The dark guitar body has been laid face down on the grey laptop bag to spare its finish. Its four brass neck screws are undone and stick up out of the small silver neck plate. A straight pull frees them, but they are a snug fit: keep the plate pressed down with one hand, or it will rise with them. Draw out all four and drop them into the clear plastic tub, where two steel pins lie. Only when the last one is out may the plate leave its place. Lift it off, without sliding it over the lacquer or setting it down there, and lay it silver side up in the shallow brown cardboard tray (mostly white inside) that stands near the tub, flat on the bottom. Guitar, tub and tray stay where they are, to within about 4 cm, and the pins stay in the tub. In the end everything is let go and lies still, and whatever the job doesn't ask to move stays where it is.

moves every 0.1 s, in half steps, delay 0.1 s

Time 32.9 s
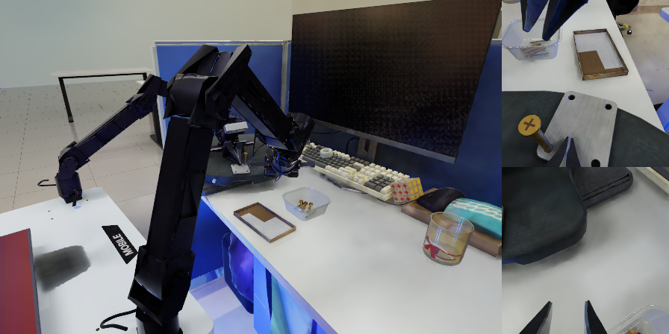C523 R517587444492564576600505505022 L492590467543543420412499452000

R442460539523484501500 L479568521527500521500
R444460539523484501500 L479568521527500521500
R444460539523484501500 L479568521526500522500
R445466545520484502500 L479568521526500522500
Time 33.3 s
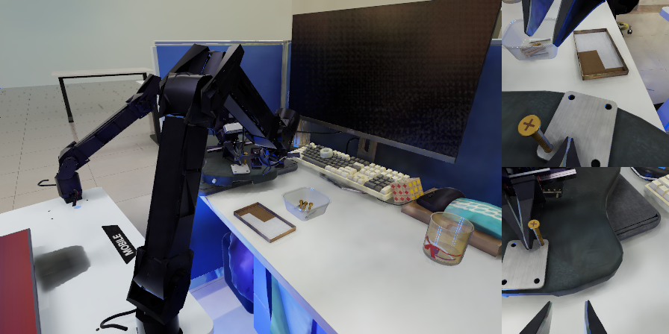C523 R506582451484554583598504517022 L492590467543543421412499452000

R446474549517486502500 L480568520526502522500
R470484535511492502500 L480568520526502522500
R479494532507496501500 L479568521527500521500
R480500538507496501500 L479568521525500520500
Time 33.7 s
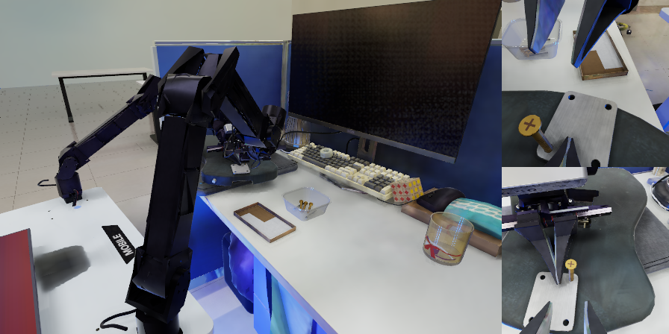C523 R497579458476547585597503526022 L492590467543543421412498452000

R484502539507498501500 L479568521527500521500
R487500526 L480568520526502522500
R496498523 L480568520526502522500
R499502523 L479568521526500522500
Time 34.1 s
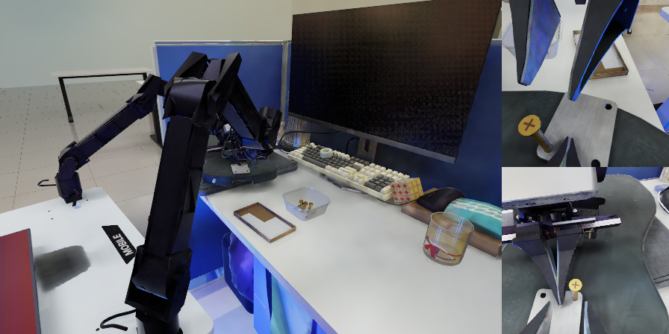C523 R495580464474544586596504528022 L492590467543543421412498452000

R499504523 L479568521525500520500
R497502519 L480568520525502520500
R500500518 L480568520527502521500
R500502518 L478568518526502522500
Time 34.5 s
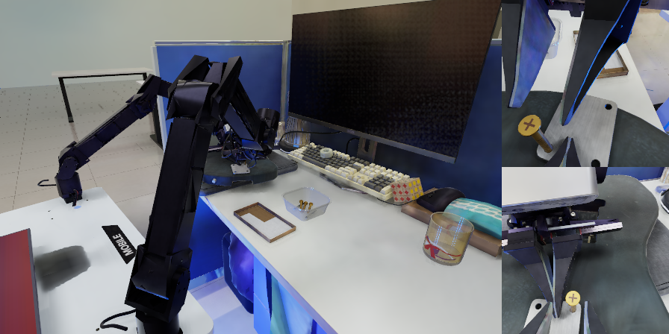C523 R494581467474544586596503528022 L492590467543543421412499452000

R498502517 L479568521527500521500
R498500514 L479568521527500521500
R502498510 L479568521527500521500
R503496505 L479568521526500522500
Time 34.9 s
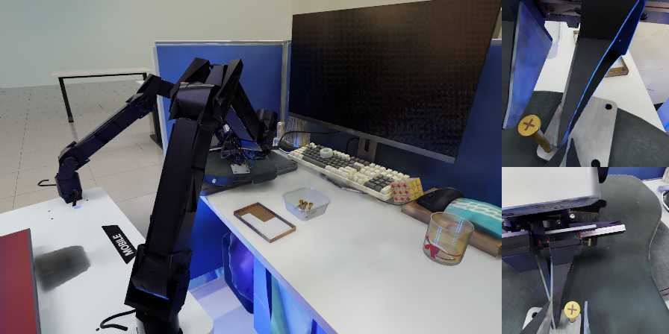C523 R493582469474544586596503528022 L492590467543543421412499452000

R505496504 L479568521526502522500
R505494504 L479568521526502522500
R505494504 L480568520524500521500
R503496503 L478568518525500520500
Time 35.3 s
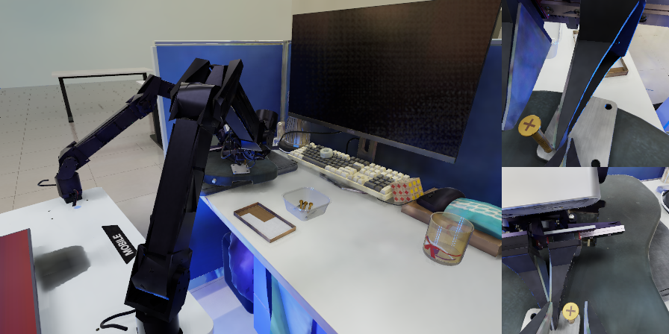C523 R494582469474544586596503527022 L492590467543543421412498452000

L480568520525502520500
L479568521526502522500
L479568521526500522500
L480568520527500521500
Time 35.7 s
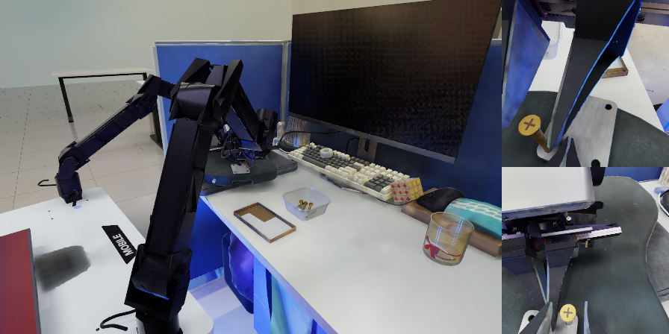C523 R494582470475544586596503527022 L492590467543542420412498452000

L480568520527502521500
L479568521526502522500
L479568521526500522500
L480568520527500521500
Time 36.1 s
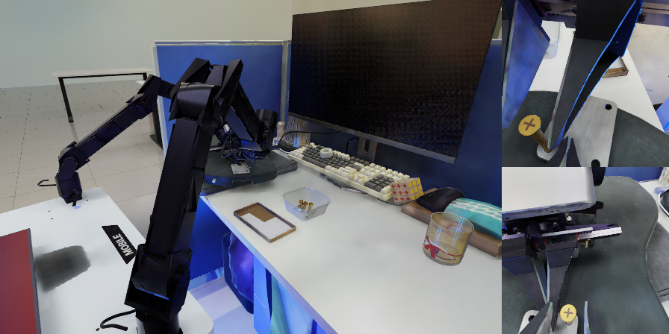C523 R494582470475544586596503527022 L492590467543543420412498452000

L480568520527502521500
L479568521527502521500
L479568521527500521500
L479568521527500521500
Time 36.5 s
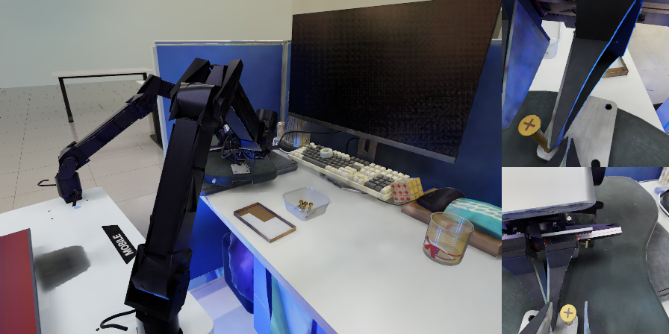C523 R494582470475544586596503527022 L492590467543543421412499452000

L479568521526500522500
L479568521526502522500
L480568520526502522500
L478568518526500522500
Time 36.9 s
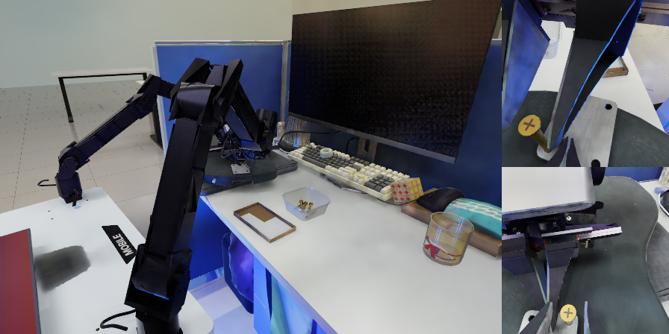C523 R494582470475544586596503527022 L492590467543543421412498452000

L479568521525500520500
L479568521525500520500
L480568520526502522500
L480568520526502522500
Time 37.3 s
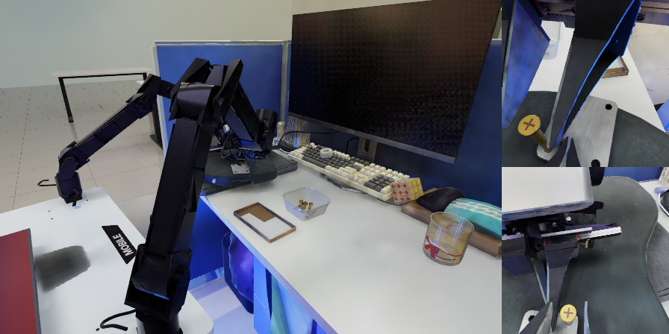C523 R494582470475544586596503527022 L492590467543543421412499452000

L479568521526500522500
L479568521527502521500
L480568520527502521500
L480568520527502521500
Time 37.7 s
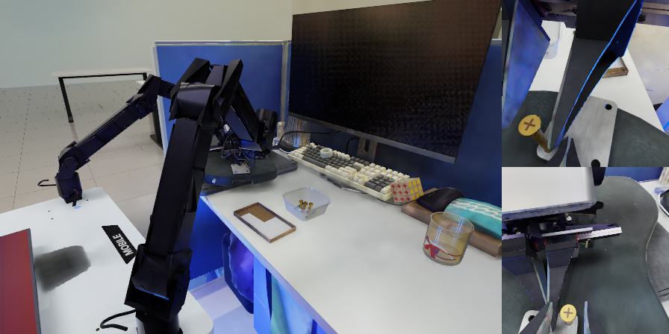C523 R494582470475544586596503527022 L492590467543543421412498452000

L479568521525500520500
R500500500500500500478 L477572523527500521500
R500500500500500500478 L477576523528500522500
R499490502500500500490 L476576521527502524500
